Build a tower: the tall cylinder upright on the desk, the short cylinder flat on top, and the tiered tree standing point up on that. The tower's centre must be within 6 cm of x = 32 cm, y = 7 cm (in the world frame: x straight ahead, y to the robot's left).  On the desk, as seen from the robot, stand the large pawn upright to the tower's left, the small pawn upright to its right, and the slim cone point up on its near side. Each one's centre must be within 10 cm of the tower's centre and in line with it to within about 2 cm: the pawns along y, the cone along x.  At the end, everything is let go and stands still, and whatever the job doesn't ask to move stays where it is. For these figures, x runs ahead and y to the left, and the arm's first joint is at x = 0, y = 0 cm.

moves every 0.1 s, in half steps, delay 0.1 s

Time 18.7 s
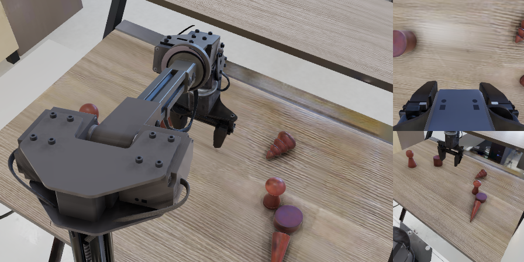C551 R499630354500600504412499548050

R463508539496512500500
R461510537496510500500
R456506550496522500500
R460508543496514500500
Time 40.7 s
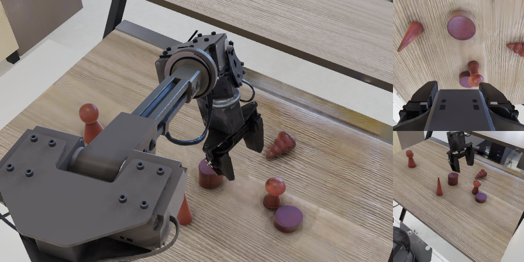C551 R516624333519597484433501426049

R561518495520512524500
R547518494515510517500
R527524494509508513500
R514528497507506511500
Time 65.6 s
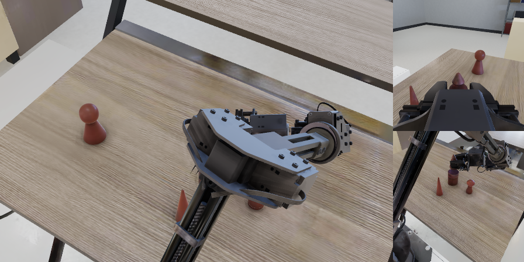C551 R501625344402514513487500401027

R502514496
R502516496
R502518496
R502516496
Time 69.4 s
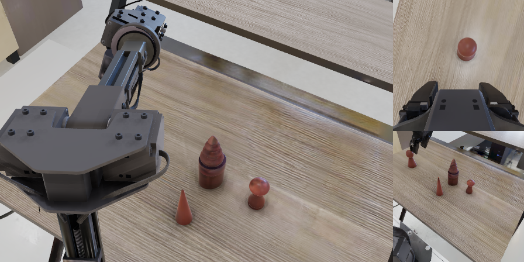C551 R467625360472596506471497404049

R450508518495496467500
R457506514496496476500
R463504511498496482500
R473504510497496486500
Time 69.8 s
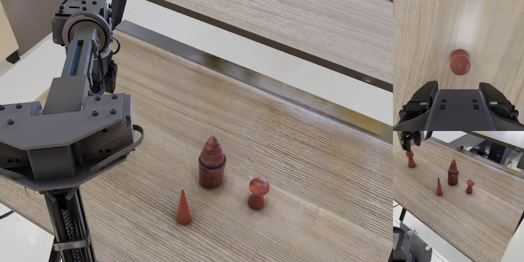C551 R460627364489599503470500405049

R477504506497496488500
R479502506499498488500
R480502504499498490500
R481500506499496490500
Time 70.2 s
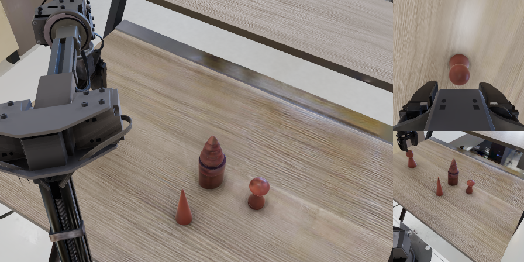C551 R457628365496600501470500405049

R484498505499496492500
R492496503502498496500
R498494502
R500494502
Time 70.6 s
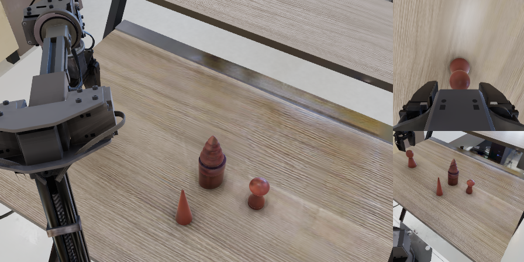C551 R456628365498600500471499404049

R500496502
R500496502
R500496502
R498496502
R500494502
R500494502
R500496502
R500496502
R500496502
R500496502
R500494502
R500494502
R500494502
R500494502
R500496502
R500496502
R500496502
R500496502
R500494502
R500494502
R500494502
R500494502
R498494502
R500496502
R500512502
R502528504
R502534502
R502540500
R504540500
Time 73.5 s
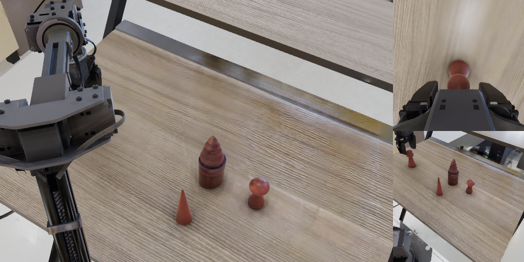C551 R456633366498600500471500404049

R506540499
R502518498
R496496500
R496490502502498498494
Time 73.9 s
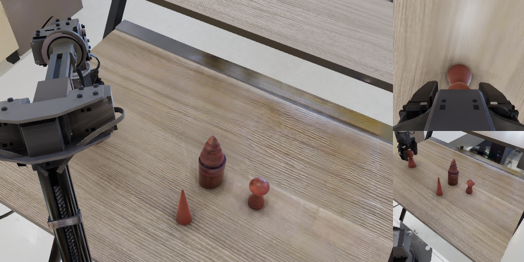C551 R456638365498600500471499404049

R498494502502498498494
R500494504502498498487
R500496502502498498487
R500494502502500498487
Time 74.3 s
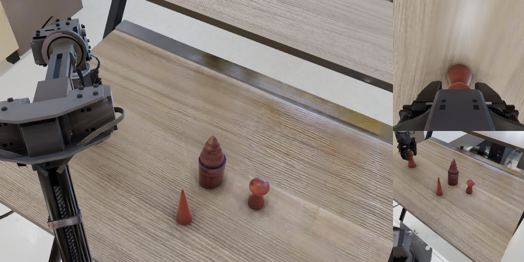C551 R456638365498600500471499404034

R498494502502498498487
R498496502502498498487
R500494504504498498487
R500496504502498498494
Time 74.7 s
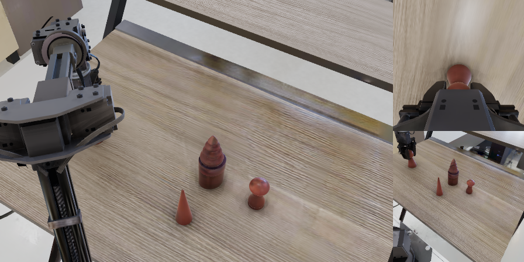C551 R456638365498600500471499404029

R500496502502498498494
R498480502502498498494
R498464502502498498504
R500442504
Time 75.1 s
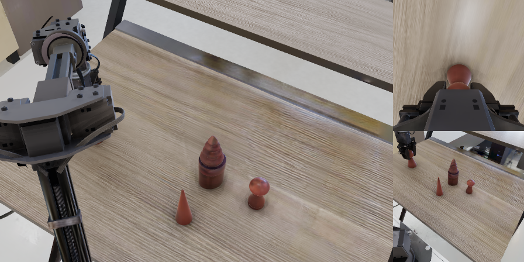C551 R456637365499600498471498404029

R501422508506498501500
R499450508508498501500
R498486504
R496502500500500498500
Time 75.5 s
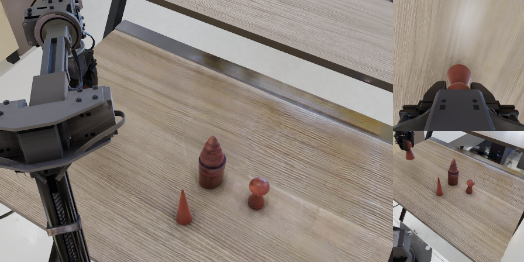C551 R456629366498600500471500404029

R498498500
hold
R500496502
R500496502
R498496502
R498496502
R500496502
R500496502
R500496502
R500496502
R500496502
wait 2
R523500492
R546502484
R562502475
R576500478
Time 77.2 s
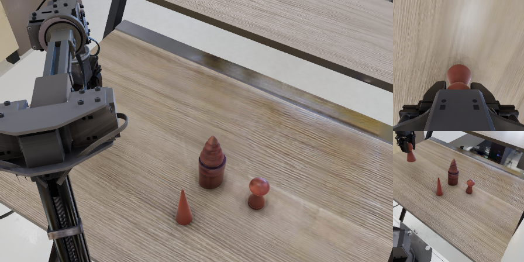C551 R461630362499600498472498404029

R568500480
R566500477
R570500476
R562500479
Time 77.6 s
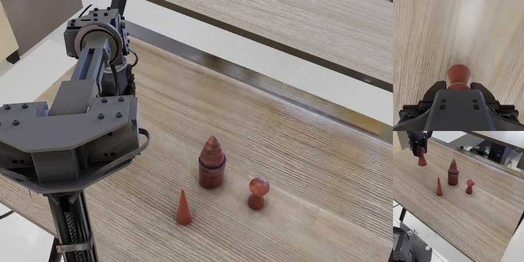C551 R474630358499600498472498404029

R562506479
R558510479
R544506484
R531514491
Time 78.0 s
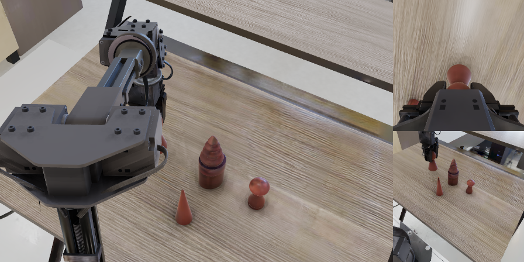C551 R484632355499600499470498405029

R523524492
R517522491
R513520493
R508520495
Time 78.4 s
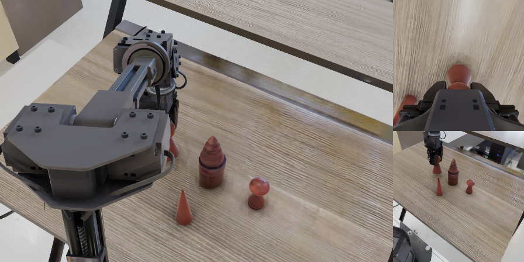C551 R487634354499600501470500405029

R508522495
R506520495
R506516495
R502504498
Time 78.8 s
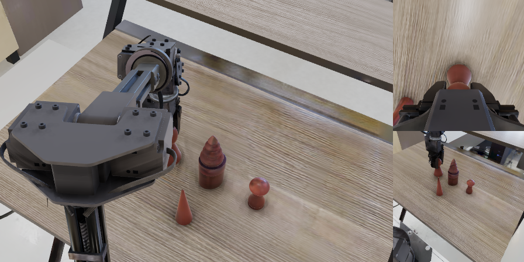C551 R488637354499600501470500405029

R498494502
R500496500500498500522
R500500500500498500522
R500498500500500500514
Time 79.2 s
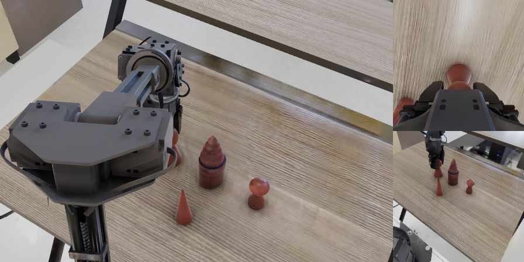C551 R488638354499600501470500405048

hold
hold
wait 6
R500482500
R500462500
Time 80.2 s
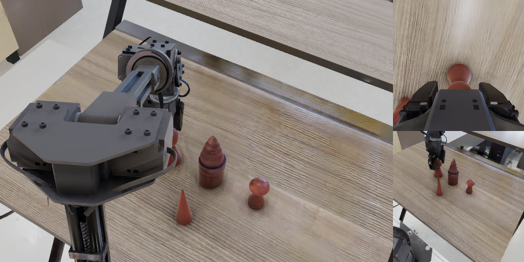C551 R488637353499600500470500405049

R500446502
R500432504
R500428504504502498500
R500426504506502499500
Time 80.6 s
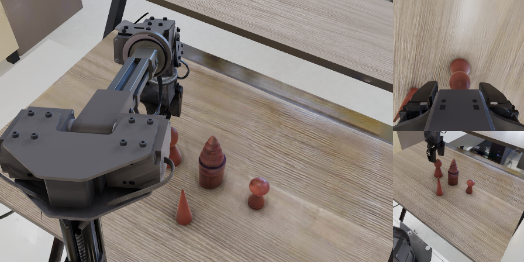C551 R488626354499600500470500404049

R500460502
R500494502500500500500
R500506500
hold
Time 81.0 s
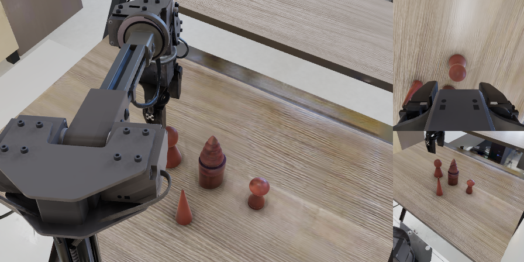C551 R488620354499600502471502404049

hold
hold
hold
hold
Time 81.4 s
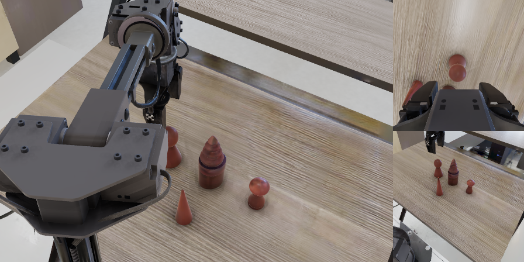C551 R488620354499600502471502404049

hold
hold
hold
hold
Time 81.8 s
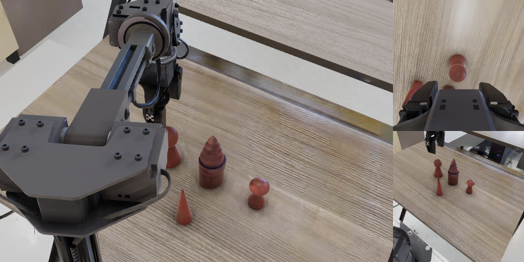C551 R488620354499600502471502404049

hold
hold
hold
hold
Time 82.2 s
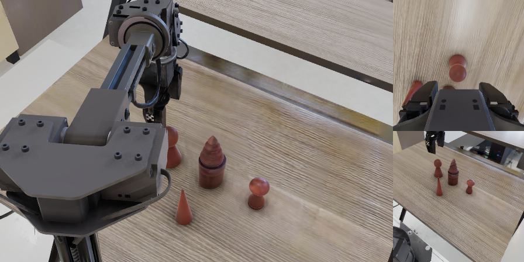C551 R488620354499600502471502404049

done
